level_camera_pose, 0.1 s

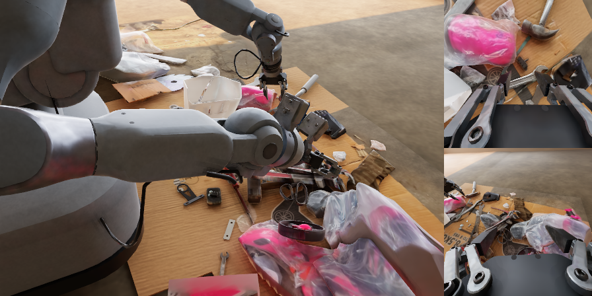R 224 499 637, 59 59 55, 67 2 -74, 101. L 197 632 1167, 19 93 32, 97 -12 -23, 49. Camera 718, 1 59 81, 100 -1 0
R556625409559559555567502426101 L549658542519593532597488477049

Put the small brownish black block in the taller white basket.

L549661543519593533597488478050
